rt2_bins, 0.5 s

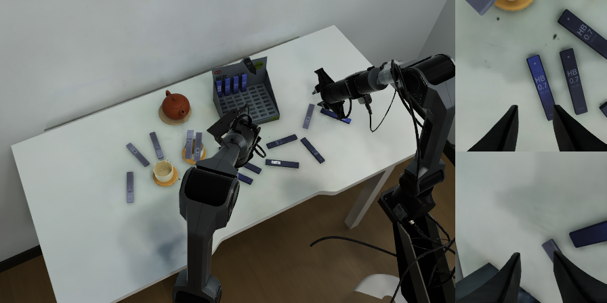R 406 -299 58, 57 2 -82, -82 -8 -57, 32. L 293 64 85, 20 1 -98, 30 -95 5, 31. Camera -250 365 1123, 48 -25 -84, -46 -89 0

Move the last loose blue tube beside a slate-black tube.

0 104 111 127 178 147 83 172 132 120 117 129 130 153 176
